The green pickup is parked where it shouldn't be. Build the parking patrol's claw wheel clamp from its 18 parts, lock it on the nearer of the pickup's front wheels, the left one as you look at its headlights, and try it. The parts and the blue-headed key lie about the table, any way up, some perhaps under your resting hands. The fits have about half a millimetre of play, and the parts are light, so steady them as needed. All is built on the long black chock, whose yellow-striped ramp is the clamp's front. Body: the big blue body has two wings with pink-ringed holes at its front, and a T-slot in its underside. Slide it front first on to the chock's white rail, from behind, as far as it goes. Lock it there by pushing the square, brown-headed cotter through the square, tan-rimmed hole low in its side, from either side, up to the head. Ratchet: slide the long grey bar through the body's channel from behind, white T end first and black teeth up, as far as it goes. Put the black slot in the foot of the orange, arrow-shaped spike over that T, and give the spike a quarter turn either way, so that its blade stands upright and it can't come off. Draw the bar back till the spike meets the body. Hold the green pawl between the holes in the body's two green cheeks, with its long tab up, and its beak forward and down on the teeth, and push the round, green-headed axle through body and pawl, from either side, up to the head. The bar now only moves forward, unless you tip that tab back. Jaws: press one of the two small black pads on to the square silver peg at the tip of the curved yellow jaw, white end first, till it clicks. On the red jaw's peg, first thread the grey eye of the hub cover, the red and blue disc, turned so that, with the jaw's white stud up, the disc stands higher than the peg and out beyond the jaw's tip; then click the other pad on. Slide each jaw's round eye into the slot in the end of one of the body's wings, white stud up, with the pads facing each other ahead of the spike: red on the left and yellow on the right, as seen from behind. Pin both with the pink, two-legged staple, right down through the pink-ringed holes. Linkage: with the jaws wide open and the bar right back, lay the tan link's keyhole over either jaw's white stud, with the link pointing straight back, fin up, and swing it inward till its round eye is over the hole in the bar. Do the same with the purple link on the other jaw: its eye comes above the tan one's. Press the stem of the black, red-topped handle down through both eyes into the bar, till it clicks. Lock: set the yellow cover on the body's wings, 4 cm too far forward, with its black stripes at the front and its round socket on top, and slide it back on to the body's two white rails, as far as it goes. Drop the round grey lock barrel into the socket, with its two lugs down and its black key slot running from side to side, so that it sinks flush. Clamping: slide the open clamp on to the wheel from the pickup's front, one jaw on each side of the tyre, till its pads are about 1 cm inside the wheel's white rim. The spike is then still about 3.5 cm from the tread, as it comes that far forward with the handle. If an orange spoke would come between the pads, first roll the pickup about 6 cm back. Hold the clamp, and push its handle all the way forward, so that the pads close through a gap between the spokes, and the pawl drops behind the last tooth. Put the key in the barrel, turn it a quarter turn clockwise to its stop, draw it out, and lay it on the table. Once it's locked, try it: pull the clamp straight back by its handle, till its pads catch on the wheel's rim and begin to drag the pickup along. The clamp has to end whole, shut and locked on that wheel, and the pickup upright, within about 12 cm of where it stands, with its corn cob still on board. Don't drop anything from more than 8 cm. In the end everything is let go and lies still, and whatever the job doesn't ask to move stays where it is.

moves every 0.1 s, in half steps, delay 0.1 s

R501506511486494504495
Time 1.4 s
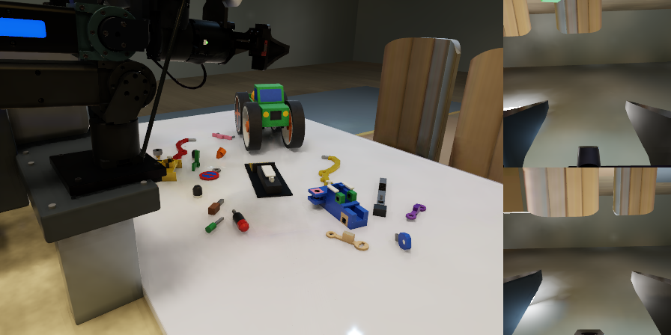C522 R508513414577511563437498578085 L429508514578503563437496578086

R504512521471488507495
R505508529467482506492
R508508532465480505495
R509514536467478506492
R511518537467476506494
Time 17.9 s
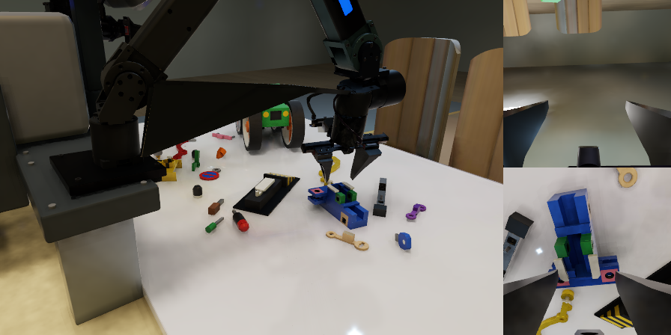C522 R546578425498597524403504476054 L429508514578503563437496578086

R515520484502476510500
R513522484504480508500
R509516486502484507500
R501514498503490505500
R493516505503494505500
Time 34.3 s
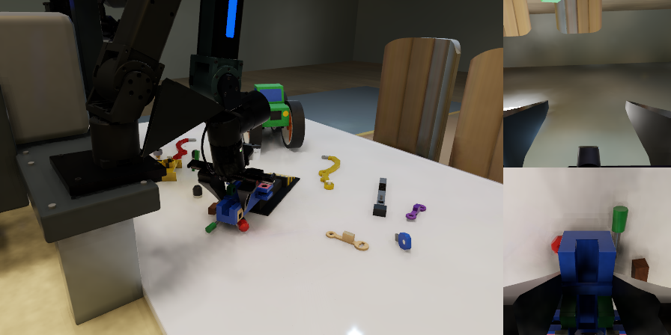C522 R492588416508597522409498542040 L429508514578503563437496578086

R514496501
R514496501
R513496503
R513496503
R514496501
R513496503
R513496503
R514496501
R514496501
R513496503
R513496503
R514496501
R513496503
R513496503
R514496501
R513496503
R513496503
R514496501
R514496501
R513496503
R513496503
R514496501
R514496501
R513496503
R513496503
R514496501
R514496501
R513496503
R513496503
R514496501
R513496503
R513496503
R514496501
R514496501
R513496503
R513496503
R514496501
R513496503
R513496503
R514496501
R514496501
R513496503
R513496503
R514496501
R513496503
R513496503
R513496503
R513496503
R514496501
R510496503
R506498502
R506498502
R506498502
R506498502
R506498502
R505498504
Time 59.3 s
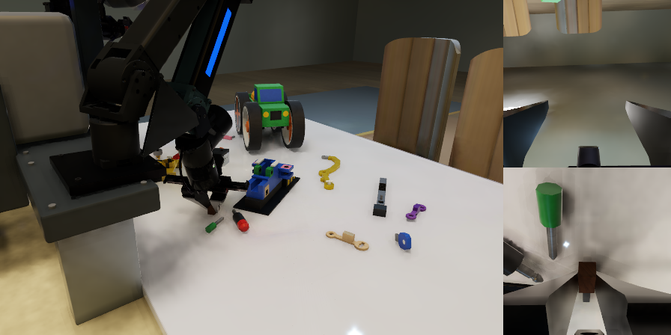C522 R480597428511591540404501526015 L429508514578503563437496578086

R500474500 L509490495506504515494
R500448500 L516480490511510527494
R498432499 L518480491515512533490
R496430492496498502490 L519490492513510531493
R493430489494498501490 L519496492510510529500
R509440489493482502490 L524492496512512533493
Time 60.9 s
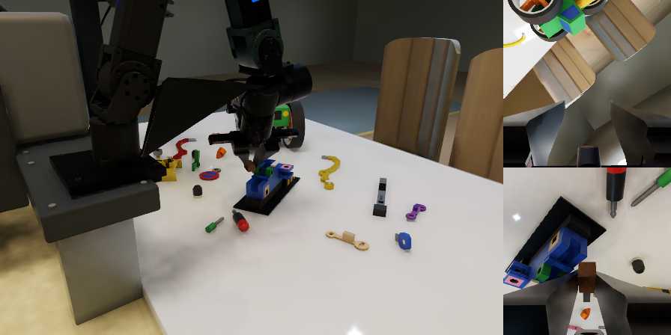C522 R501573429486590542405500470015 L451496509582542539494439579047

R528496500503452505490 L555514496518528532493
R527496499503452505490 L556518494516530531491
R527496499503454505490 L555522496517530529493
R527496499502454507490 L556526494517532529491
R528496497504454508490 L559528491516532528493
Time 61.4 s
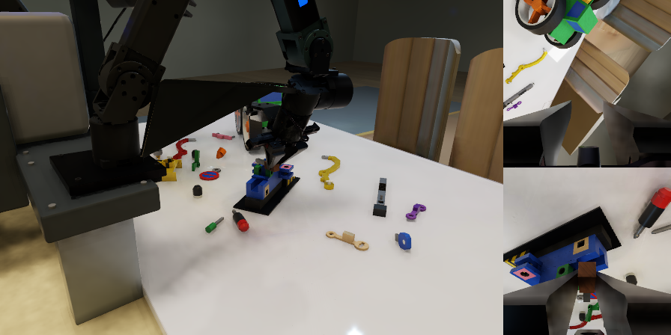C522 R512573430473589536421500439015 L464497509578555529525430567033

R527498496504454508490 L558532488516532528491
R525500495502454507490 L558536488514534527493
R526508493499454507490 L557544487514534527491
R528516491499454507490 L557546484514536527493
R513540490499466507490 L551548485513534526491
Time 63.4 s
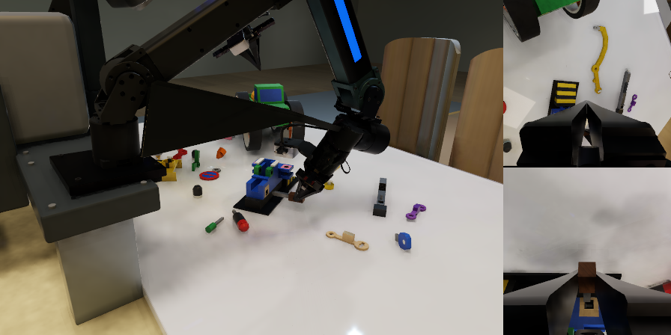C522 R524591430456587521458501409015 L506532496549587496586451483000

R494500498 L511572473502526517500
R494500498 L507576469502528517500
R494498498 L512578466502532517500
R494498498 L505576471502528517500
R496500499 L498580468501528518500
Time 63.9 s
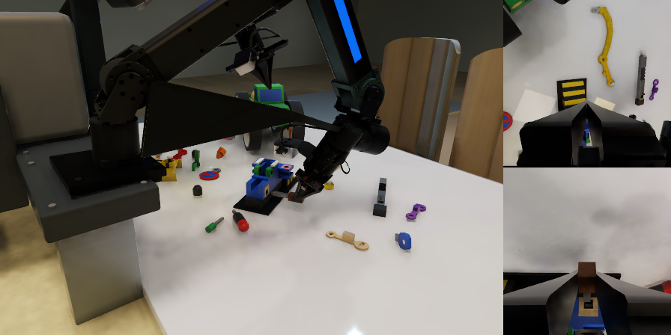C522 R524591430455587521458501409015 L512544490541591491583459462000

R496500499 L500582464502530517500
L497580469500528516500
L491584467499528517500
L493586464499532517500
R496498499 L490584468499528517500
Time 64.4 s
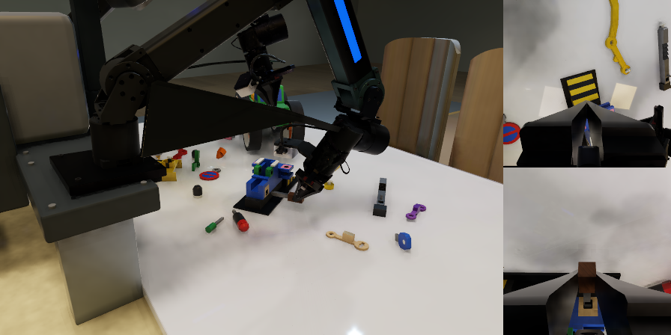C522 R524591430455587521459501409015 L515557484532594486576466444000

L481586464498528519500
L481588464499530517500
L479588465499528517500
L478584470497522516500
L480574476497516513500
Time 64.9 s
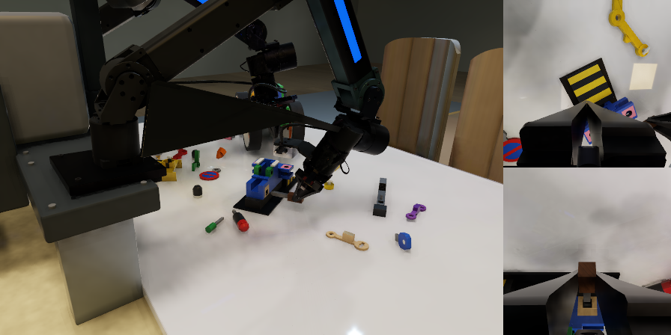C522 R523591430455587521459500409015 L516572478522596482564472429000

L481566482497512513500
L481560485498508512500
L479546488497504510500
L480544489497504510500
L483544492498502509500
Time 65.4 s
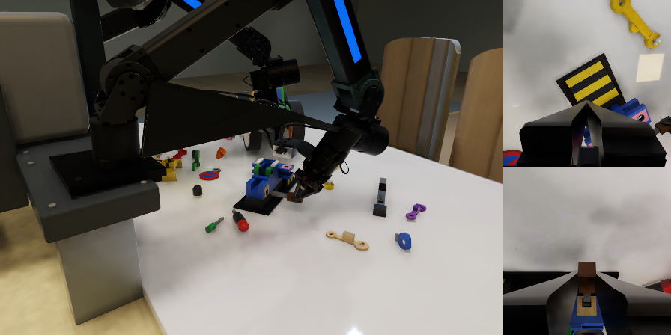C522 R523591430454587521459500409015 L516580475519596481560473425000

L481548492497502510500
L481546492497502510500
L481544492498500509500
L479544491498500509500
L481542492498500509500
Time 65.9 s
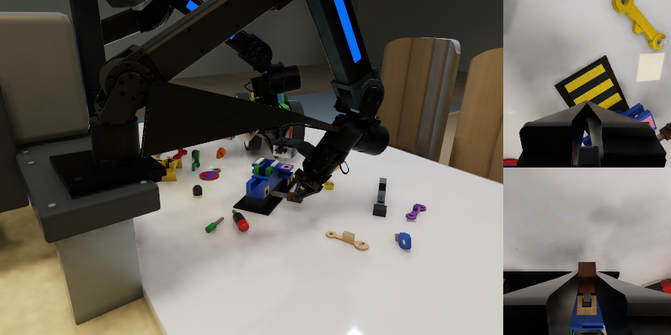C522 R523591430454586521459500409015 L516584475519596481560473424000

L478538492497500510500
L478532495497500510500
L480528496497500510500
L478530495497500510500
L475530493497500510500
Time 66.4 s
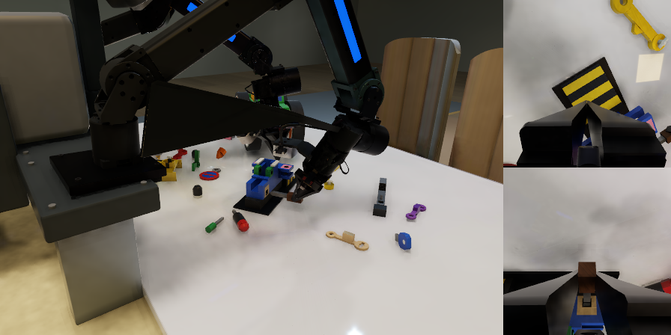C522 R523591430454586521459500409015 L517585474520596481559473424000

L474530494497500510500
L475530496497500510500
L479526494497500510500
L479524494498500509500
L478526495497500510500
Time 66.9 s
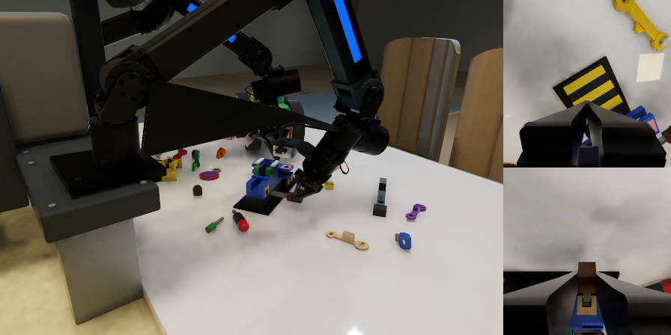C522 R523591430454586521459500409015 L517585474520596481559473424000

L477528497497500510500
L478526495497500510500
L475528493497502510500
L475528493497502510500
R497500503497500500490 L476542491497500510500
R495500503494500501490 L480552489497500510500
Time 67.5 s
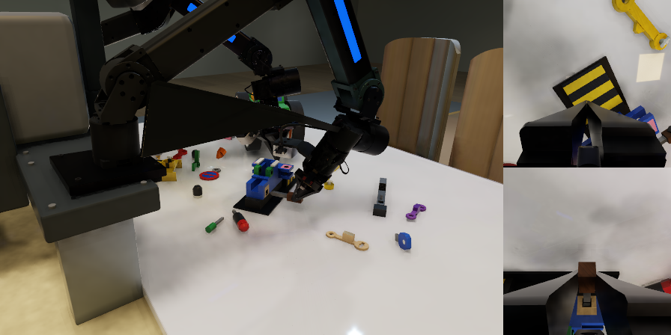C522 R523591430454586521459500409015 L517585474520596481559473424000

R495500503 L479552491497500510500
L478550490498502512500
R505502497 L482544491497500510500
R505502497 L476544491497500510500
R505502497 L474544494498500512500
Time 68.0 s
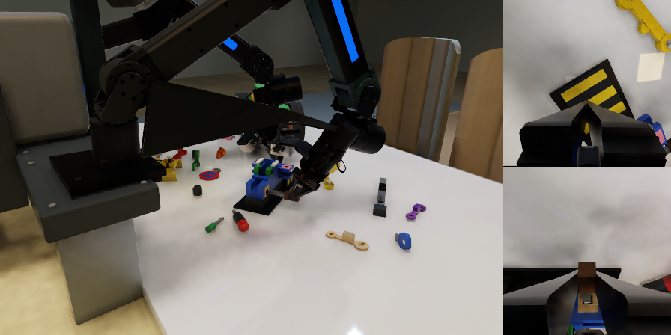C522 R522590431453586520459499409015 L517590473519596481559473424000

R504502495 L477544494497500510500
R504502495 L477546494497500510500
R503502497 L477544494497500510500
R503502497 L477536494498500509500
R503502497 L477532494498500509500
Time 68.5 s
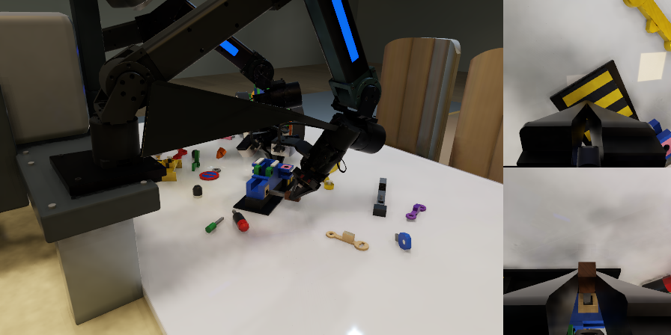C522 R522590431454586519459498409015 L517593473519596481559473424000

L475532493497500510500
L474532494497500510500
L474532494497500510500
L474532494497500510500
L474532494498500512500
L474532494498500512500
L474530494497500510500
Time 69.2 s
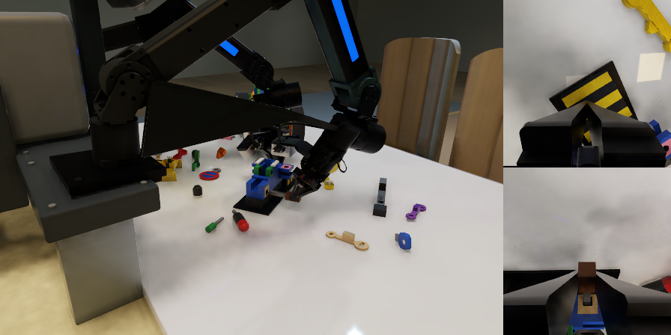C522 R522591431454587519459498409015 L518593473519596480559473424000

L474530494498500509500
L474530494498500509500
L475530496500502510500
L474530494498502512500
L474530494498500512500
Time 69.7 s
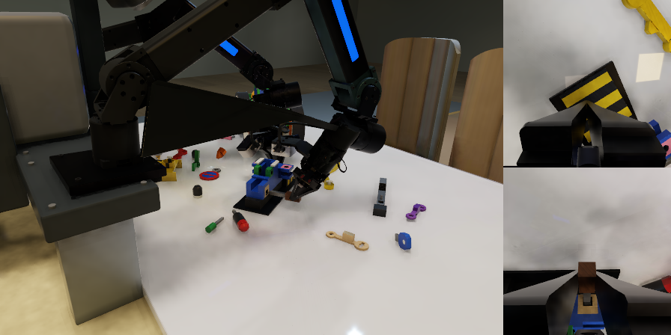C522 R522591431454587519459498409015 L518593473520596480559472424000

L474530494500500510500
L474530494500502510500
L475530496500502510500
L474530494498500512500
R496500502 L474530494498500512500
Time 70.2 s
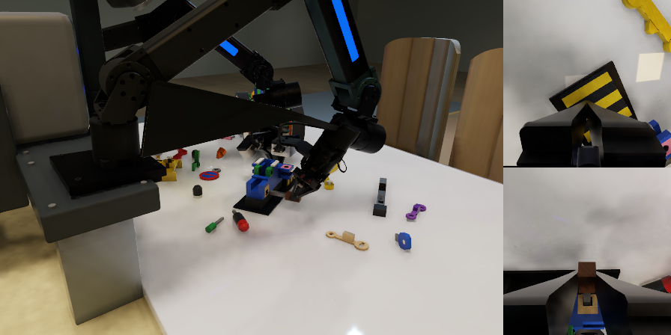C522 R522591431454587519459498409015 L518593473519596480559472424000

R493500502 L474530494500502510500
R493500502 L474530494500502510500
R497498503 L474530494500500510500
R500498503 L474530494500500510500
R500498503 L474530494500502510500
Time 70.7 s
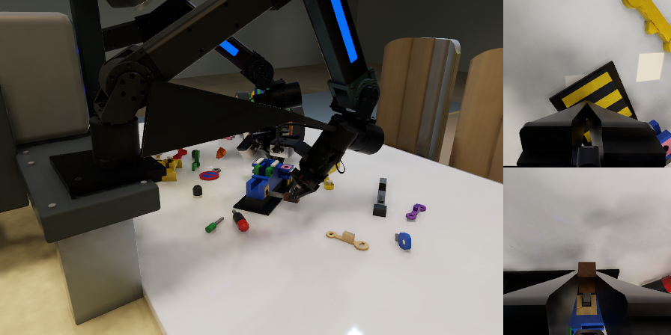C522 R521591430454587518459497409015 L518593473519596480559472424000

R500498503 L475530496500502510500
R500496503 L474530494500502510500
R500496503 L474530494498500512500
L475530496500500510500
L474530494500500510500
L474530494500502510500
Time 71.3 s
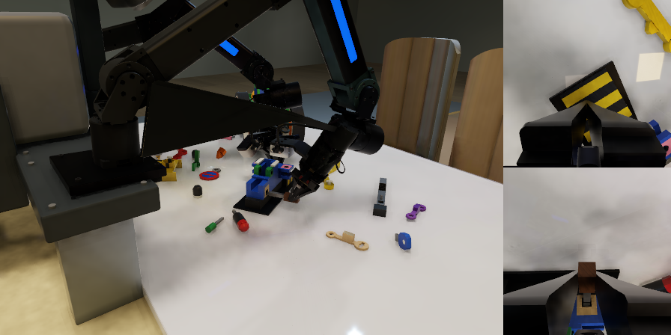C522 R521591430454587518459497409015 L518593473519596480559472424000

L474530494500502510500
L475530496500502510500
L475530496500500510500
L474530494498500512500
R496500502 L474530494498500512500
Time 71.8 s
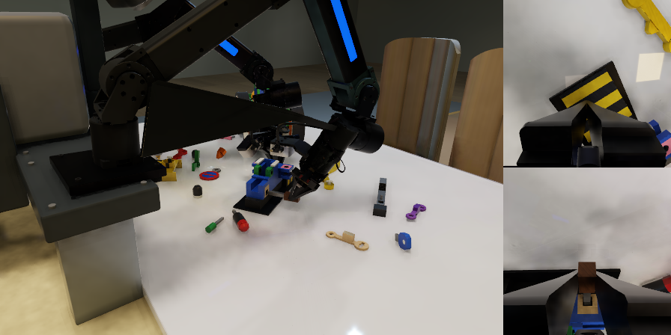C522 R521591431454587519459498409015 L518593473519596480559472424000

R493500502 L474532494500502510500
R495500503 L474530494500502510500
L475530496500502510500
L474530494500500510500
L474530494500500510500
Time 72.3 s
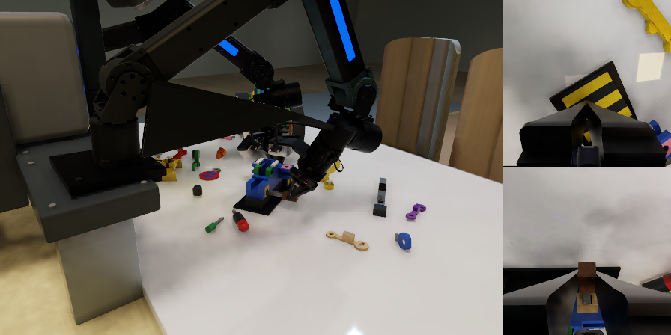C522 R521591431454587518459497409015 L518593473519596480559472424000

L475530496500500510500
L475530496500502510500
L474530494500502510500
L474530494500502510500
L475530496500500510500
L475530496500500510500
L474530494500500510500
L474530494500502510500
L475530496500502510500
L474530494498502512500
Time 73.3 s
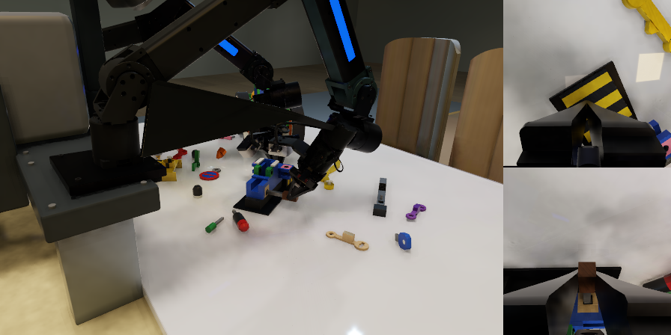C522 R521591431454587519459498409015 L518593473520596480559472425000

L474530494498500512500
L474530494500500510500
L474530494500500510500
L475530496500502510500
L474530494500502510500
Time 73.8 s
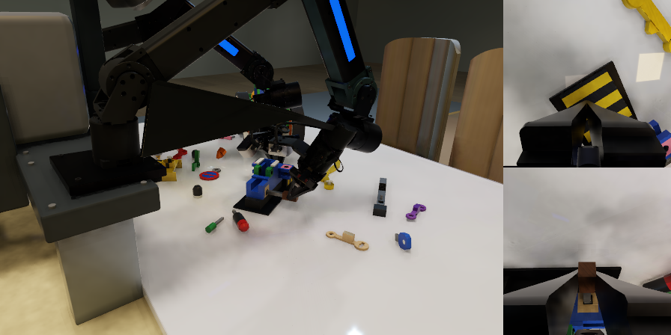C522 R521591431454587519459498409015 L518593473519596480559472425000

L474530494500502510500
L474530494500500510500
L474530494500500510500
L475530496500502510500
L474530494500502510500
L474530494498500512500
L475530496498500512500
L474530494500502510500
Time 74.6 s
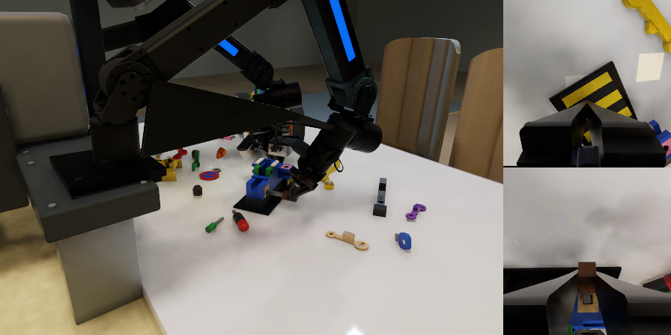C522 R521591431454587519459498409015 L518593473519596480559472425000

L474530494500502510500
L475530496500500510500
L474530494500500510500
L474530494500502510500
R497500500 L474530494500502510500
